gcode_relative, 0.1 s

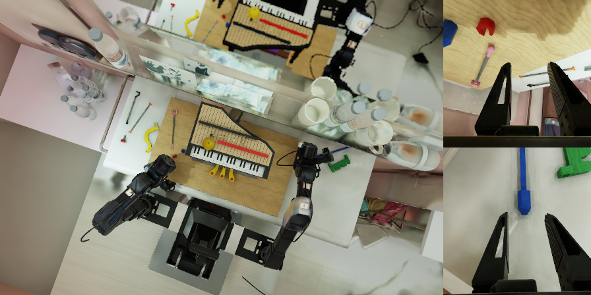R 506 -347 56, 40 -51 -76, -78 -62 0, 34. L 256 291 125, 39 18 -90, -67 73 -14, 34. Camera 329 46 1296, 6 2 -100, 36 -93 0

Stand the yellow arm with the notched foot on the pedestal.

T1 G91 G1 X0.0 Y0.0 Z0.0 A0.0 B0.0 C0.0 S33.9
T2 G91 G1 X-2.2 Y6.7 Z1.7 A0.5 B1.2 C0.5 S34.0
